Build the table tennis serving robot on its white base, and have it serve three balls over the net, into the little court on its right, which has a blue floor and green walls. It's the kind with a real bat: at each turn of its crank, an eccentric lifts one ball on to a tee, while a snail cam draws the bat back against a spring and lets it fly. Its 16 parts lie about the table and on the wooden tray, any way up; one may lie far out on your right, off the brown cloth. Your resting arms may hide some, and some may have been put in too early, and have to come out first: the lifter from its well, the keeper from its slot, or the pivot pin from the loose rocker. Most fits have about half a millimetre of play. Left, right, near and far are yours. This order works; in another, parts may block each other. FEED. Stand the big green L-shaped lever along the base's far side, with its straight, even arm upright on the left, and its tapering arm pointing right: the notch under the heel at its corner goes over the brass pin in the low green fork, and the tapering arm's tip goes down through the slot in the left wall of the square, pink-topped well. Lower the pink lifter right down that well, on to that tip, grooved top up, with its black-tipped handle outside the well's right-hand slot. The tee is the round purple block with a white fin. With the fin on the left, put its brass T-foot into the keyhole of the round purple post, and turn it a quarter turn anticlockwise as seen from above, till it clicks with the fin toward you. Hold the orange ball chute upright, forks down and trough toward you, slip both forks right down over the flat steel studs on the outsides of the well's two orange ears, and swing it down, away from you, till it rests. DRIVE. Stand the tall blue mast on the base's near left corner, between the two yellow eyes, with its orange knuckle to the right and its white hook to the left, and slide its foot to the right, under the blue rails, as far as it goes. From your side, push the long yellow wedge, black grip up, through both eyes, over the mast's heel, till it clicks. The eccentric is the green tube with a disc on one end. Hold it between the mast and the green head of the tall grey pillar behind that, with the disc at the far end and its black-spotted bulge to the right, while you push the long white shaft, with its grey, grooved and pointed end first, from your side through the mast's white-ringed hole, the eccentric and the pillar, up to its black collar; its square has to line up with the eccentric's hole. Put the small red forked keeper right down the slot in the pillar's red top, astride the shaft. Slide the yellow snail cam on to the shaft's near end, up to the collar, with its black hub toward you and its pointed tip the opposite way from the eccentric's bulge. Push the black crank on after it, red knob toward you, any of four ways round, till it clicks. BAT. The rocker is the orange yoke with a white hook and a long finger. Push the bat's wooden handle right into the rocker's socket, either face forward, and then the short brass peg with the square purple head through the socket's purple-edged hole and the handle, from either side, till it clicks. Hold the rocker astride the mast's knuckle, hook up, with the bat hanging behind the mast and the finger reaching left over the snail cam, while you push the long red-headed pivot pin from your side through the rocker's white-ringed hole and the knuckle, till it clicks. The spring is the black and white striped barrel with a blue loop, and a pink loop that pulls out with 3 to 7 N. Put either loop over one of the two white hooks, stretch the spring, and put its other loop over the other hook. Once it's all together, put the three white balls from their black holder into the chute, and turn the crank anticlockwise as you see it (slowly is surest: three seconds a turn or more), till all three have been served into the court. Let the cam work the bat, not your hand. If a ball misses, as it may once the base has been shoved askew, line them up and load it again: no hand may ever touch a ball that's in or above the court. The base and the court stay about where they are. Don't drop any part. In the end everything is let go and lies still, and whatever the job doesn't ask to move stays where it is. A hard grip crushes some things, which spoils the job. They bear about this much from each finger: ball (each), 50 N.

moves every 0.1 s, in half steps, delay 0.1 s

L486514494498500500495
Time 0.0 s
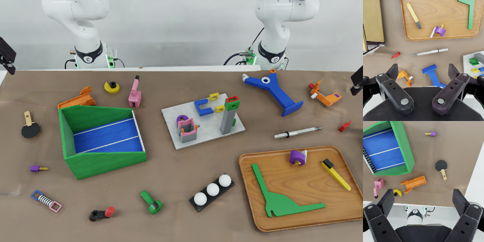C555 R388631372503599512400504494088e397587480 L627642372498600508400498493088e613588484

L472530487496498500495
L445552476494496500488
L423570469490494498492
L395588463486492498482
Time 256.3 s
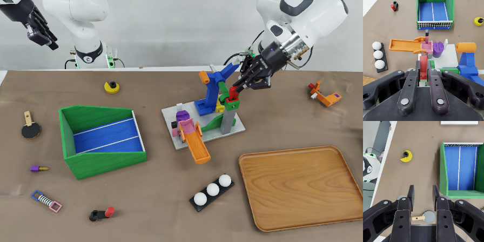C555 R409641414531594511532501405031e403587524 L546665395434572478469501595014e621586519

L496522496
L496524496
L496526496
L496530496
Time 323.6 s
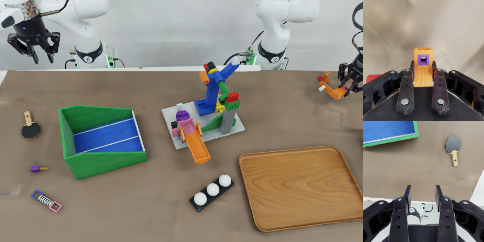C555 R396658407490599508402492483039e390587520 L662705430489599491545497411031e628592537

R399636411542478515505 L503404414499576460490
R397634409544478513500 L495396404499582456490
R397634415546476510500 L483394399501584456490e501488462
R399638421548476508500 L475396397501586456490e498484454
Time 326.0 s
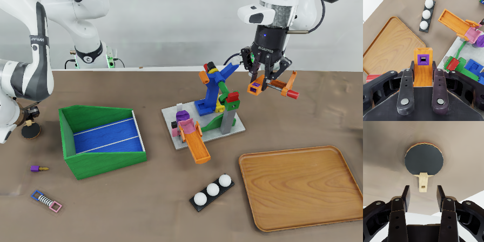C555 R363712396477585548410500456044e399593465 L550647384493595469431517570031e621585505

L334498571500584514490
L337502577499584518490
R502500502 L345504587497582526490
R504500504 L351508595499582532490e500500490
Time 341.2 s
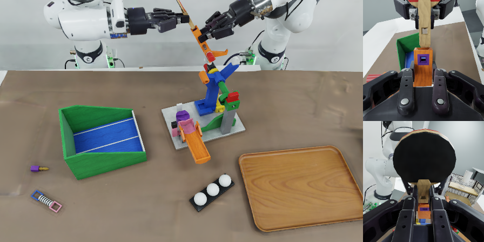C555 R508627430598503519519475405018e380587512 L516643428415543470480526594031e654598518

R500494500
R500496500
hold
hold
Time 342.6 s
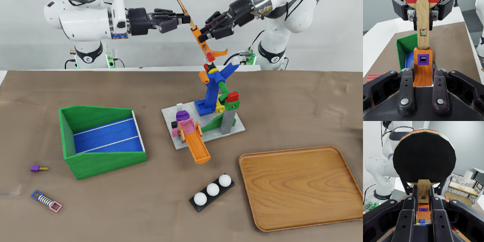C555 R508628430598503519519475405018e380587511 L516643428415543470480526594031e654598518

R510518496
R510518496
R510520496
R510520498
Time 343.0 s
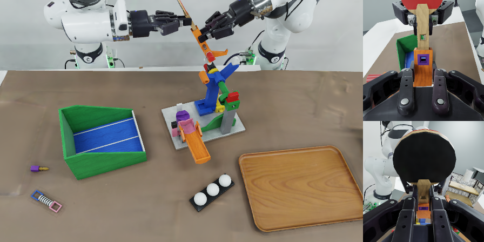C555 R509629429598503519519476405018e382586510 L516643428415543470480526594031e654598518

R510518498
R510520498
R510520498
R510518498
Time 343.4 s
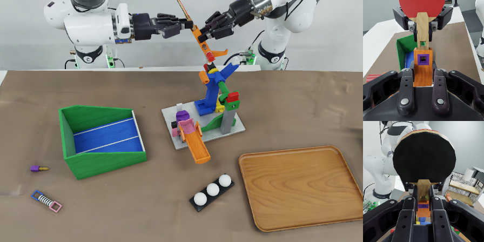C555 R511632429598503519519476405018e383586508 L516643428415543470480526594031e654598518

R510518498
R510518498
R510518498
R510518498
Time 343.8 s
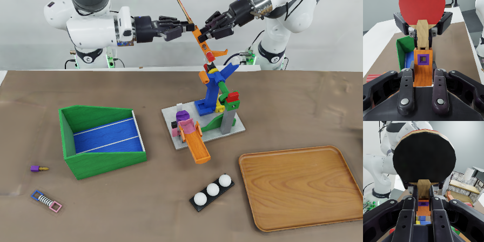C555 R512633429598503518519476405018e384585507 L516643428415543470480526594031e654598518

R512522498
R514524498
R516528499
R518532499 L498496502
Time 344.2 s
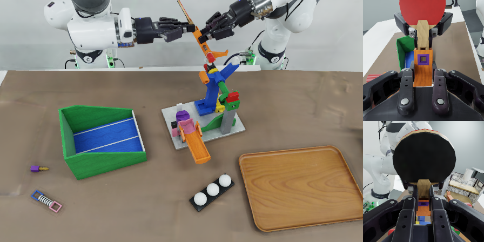C555 R512634429598502518518475405018e385585507 L516643428415543470480526594031e654598518

R500500500500500500490 L496494502
R500500500 L496492502
L496492504
L496494504
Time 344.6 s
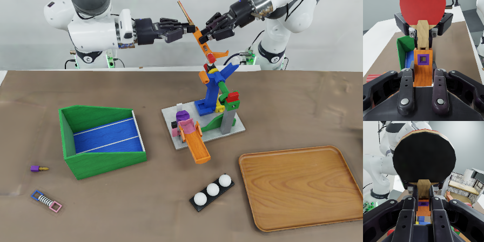C555 R512634428598502518518475405018e385585506 L516643427415543470480526594031e654598518

L496496504
R500504502 L496496504
R500504502 L496496504
R500504502 L498498502
R500504502 L500500498
R500504502500500502514
R500504502500500502513
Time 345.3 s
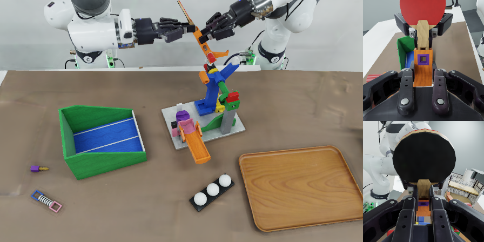C555 R512634428598501518518475405018e385585506 L516643427415543470480526594031e654598518

R500504502500500502513
R500506502500500502506
R500506502 L502504498
R500506500 L504510496
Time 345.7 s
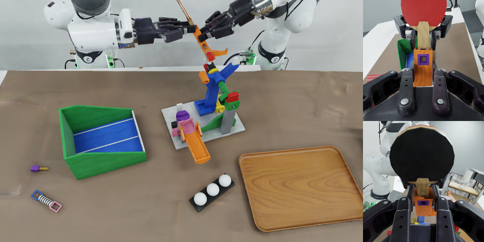C555 R512634428598501519518475405031e385585506 L515642427415542470480527594031e654598518

R500506500 L506510496
R500506500 L506510496
R500506500 L506510496
R500504502 L506510496
L504508498
L504504500
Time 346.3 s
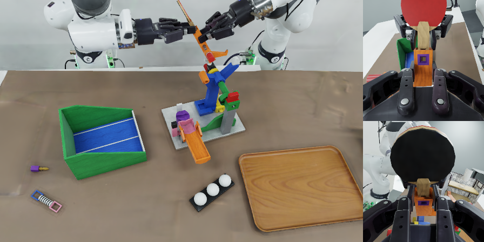C555 R512634428598502518518475405031e385585506 L516643427415543470480526594031e654598517

hold
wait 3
R478500497
R458502495
R428500486
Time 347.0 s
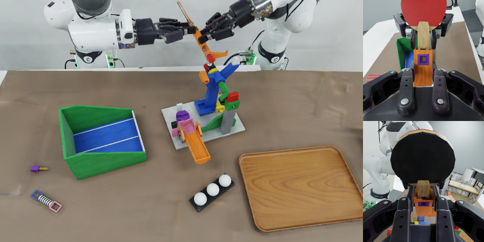C555 R512635428598503518518475405031e385585506 L516643427415543470480526594031e654598517

R401494481502498500500
R387482464504496504495
R386474450508494508495
R382452436511490522487
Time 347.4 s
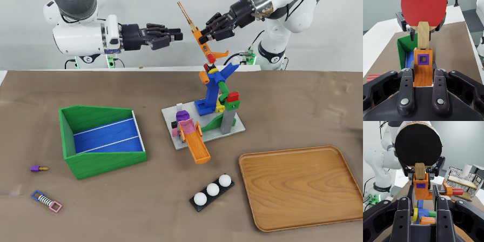C555 R498637422598506519520477405026e383586507 L516643427415543470480526594031e654598518

R382434422515486535491
R398410429518492553482
R418398439518496565490
R457392475516510571484
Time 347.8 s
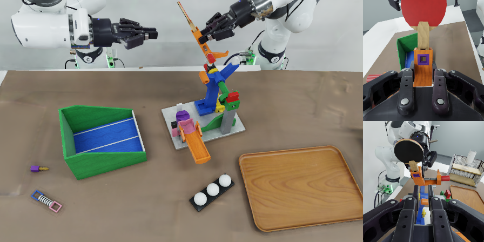C555 R483628413595522524527488404012e382586508 L516643427415543470480526594031e654598518

R486388506512522572493
R524402551506536564493
R547412582498546554500
R559442598493546538500
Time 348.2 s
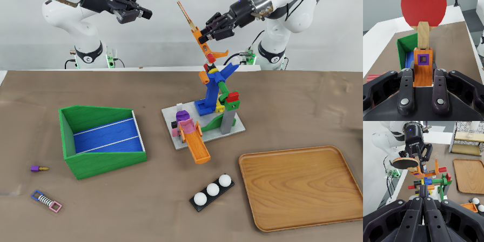C555 R485610416581556515515504401001e384587515 L516643427415543470480527594031e654598518

R559470602491540526500
R543502581491530516500
R530524561494522510500
R515544529498516506500
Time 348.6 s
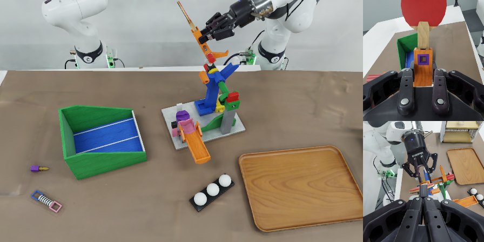C555 R498605431576564500499501400001e383590527 L516643427415543470480527594031e654598518

R508554504498510504500
R496542494500508502500
R492526494
R490508498
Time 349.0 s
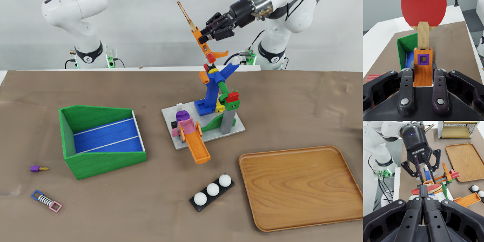C555 R500611432575566497496501400001e383591530 L516643427415543470480527594031e654598518

R490500500
R490498500
R490498500
R492498502
R492500502
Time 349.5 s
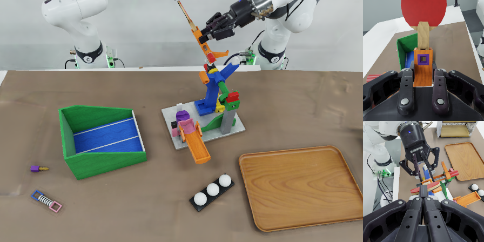C555 R499612431575566496495501400001e383591530 L516643427415543470480527594031e654598518

R494500504
R498500506
R500500504
hold
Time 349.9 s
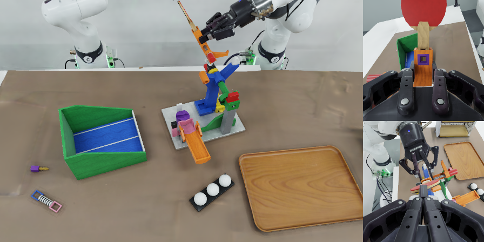C555 R498612431575566496494500400001e383591531 L516643427415543470480526594031e654598518

hold
hold
hold
hold
hold
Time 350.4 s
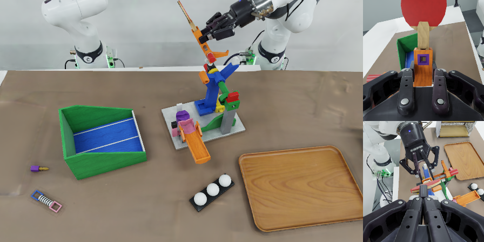C555 R498612432575566496494500400001e382591532 L516643427415543470480526594031e654598518

hold
R504504498498498498500
R508510498498496496500
R508512498498496496500
R508514498
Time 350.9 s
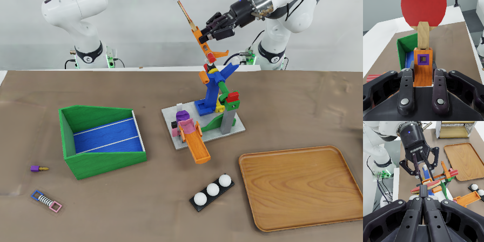C555 R499612431576565496494501400001e383591532 L516643427415543470480526594031e654598518

R508514498
R510514498
R512514498
R514514498
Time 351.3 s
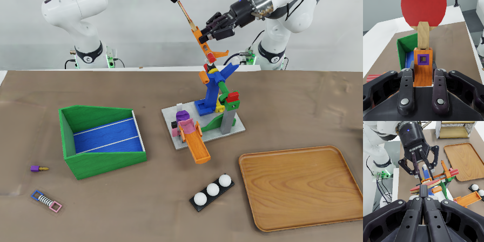C555 R499614431576564496494501400001e383591532 L516643427415543470480526594031e654598518

R516514499
R516516499
R518518499
R518516497
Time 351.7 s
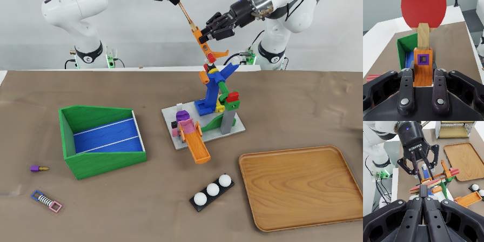C555 R500616431577564495493501400001e383591532 L516643427415543470480526594031e654598518

R520518497
R522518497
R522518495
R522518495498494500500
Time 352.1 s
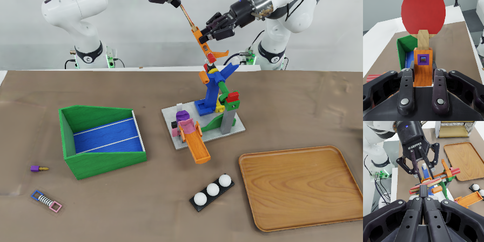C555 R501618431576564495493500400001e383591532 L516643427415543470480526594031e654598518

R524520495498494500500
R524520495498494500500
R522520497500494500500
R520518497500494502500 L496496500
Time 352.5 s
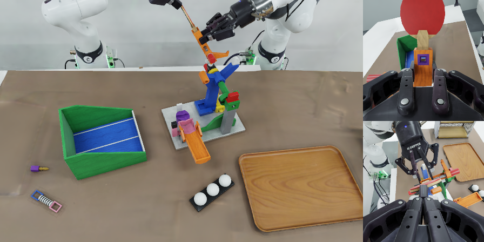C555 R502618431577563494493500400001e383591532 L517644427415543470480526594031e654598518

R520518499500494502500 L496494500
R520518499500494502500 L496494500
R520518499500494502500 L496494500
R500500500500500500500 L496494500
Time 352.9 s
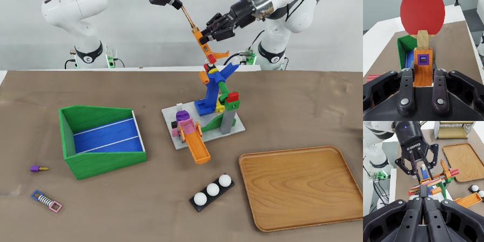C555 R502618430577563494493499400001e383591532 L517644427415543470480526594031e654598518

L496494500
L496494500
L496494500
L496494502
L496496502
L496496502
L496496502
R500504502 L496498502
R500504502 L496498502
R500504502 L496498502
R490486506 L496498502
R480470507 L496498502
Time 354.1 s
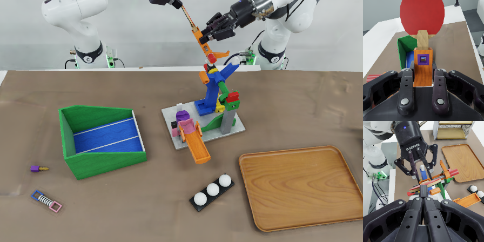C555 R502618430577563493492499400000e383592532 L517643427415543470480526594031e654598518

R460458505500500506514
R442452502498502512506 L500508500
R413480481493506522512 L506516496
R389506462491508528500 L512522492502494496490
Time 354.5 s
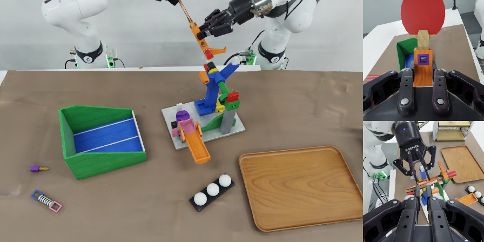C555 R498614430577563492492497400010e382592533 L514640428414542471481527595031e654598517

R368540444491508532512 L514524490502494496490
R354562431493508534506 L514522490502494496490
R348580425493506534510 L512518490502494498490
R348590423493504534505 L508510492
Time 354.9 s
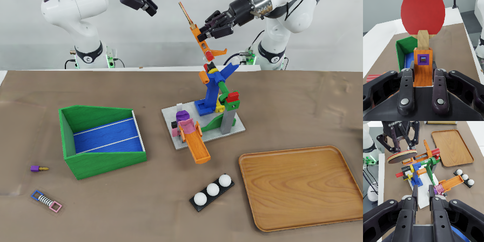C555 R479620418567573485487491401019e384593535 L516642428415543471481526595031e654598517

R350596423495500534509 L504504496
R355598421497500534505
R359600417499498534508
R361602413499498534500
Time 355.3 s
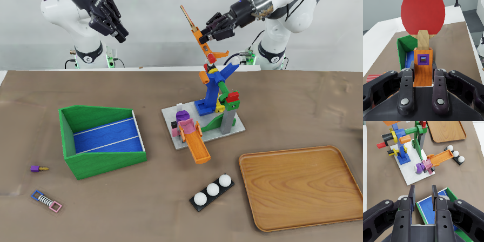C555 R460632408557580481487486402028e385592534 L516643427415543470479526594031e654598518

R361604409501496532508
R361604407501496532500
R361604403503496532508
R363604403503496532500
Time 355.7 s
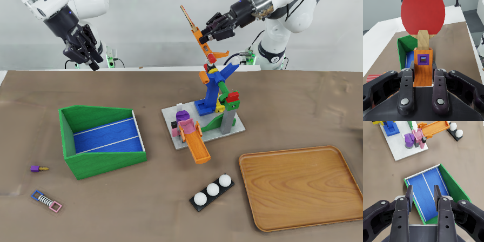C555 R439650395546587481489485402036e389588525 L516643427415543470479526594031e654598518

R363604401503494532506
R363600399505494530500
R361600397507494530500
R361602395509492530500
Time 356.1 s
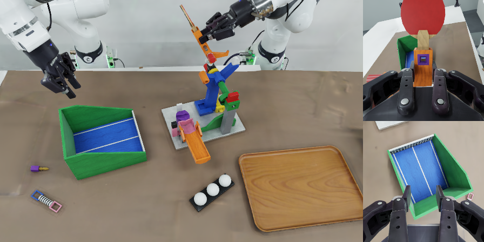C555 R420666383536592483492485401042e392585512 L516643427415543469479526594031e654598518

R361606395509492532500
R361608395511490532500
R361610397513490532500
R361610397515488531500
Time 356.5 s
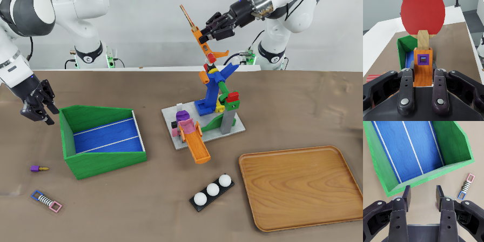C555 R405680372527595486495487401042e394584496 L516643427415543469479526594031e654598518

R367608402515488531500
R375606408517486529500
R395598421517486529500
R410592431519486527500
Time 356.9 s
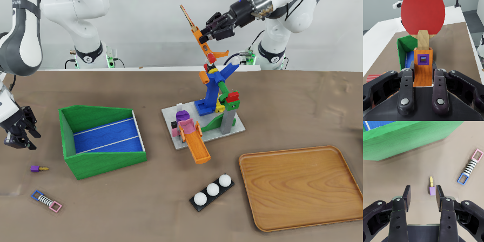C555 R387699359517598494501494400042e398589473 L516643427415543469479525594031e654598518

R438580452515488523500
R459570471511490516500
R469542483508492512500
R474518489504492510500
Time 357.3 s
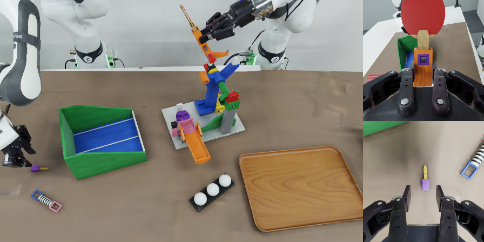C555 R382710354512599499503499400042e400594461 L516643427415543469479525594031e654598518

R476500491502494508500
R478492491502494508500
R478492491502494508500
R478494493502494508500
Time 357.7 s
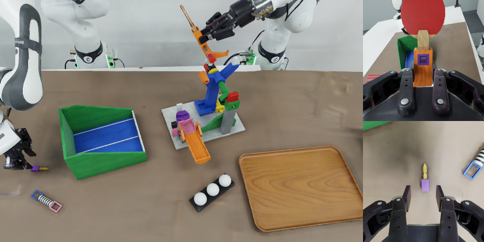C555 R382712354511599500504499400042e400595459 L516643427415543469479525594031e654598518

R480496495502496508500
R486500498504496506500
R492502500
R496504502
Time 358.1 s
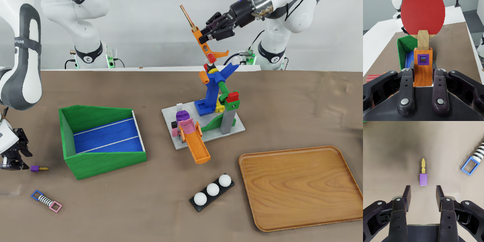C555 R380711353508600500507499400042e400596459 L516643427415543469479526594031e654598518

hold
hold
hold
hold
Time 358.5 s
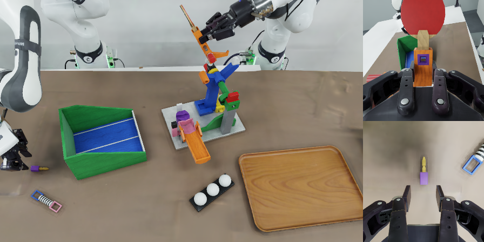C555 R379711353507600501507501400042e400596458 L516643427415543469479526594031e654598518

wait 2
R504512500
R504528500
R506544500
R508556498498502498500
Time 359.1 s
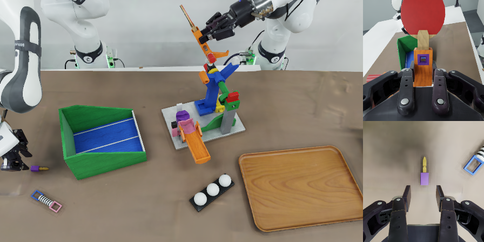C555 R379713353507600503507502400042e400597457 L516643427415543469479526594031e654598518

R510558496
R512554494494502498500
R516542495492502496500
R516532497492502494500
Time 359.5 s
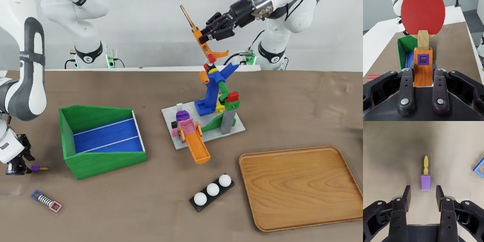C555 R378721353505600504507503400042e401599454 L516643427415543469479526594031e654598518

R516520497492502492500
R516512497492502492500
R516508497492502492500
R514506496492502492500
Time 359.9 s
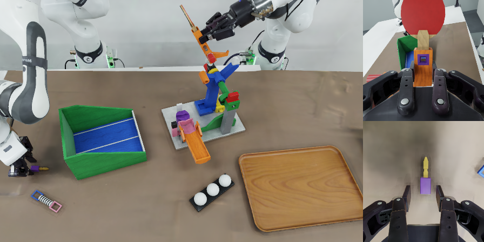C555 R379723353505600504507503400042e401600453 L516643427415543469479526594031e654598518

R516506497492502492500
R514506496492502492500
R512506498494502494500
R508502502
R504498502498502498460
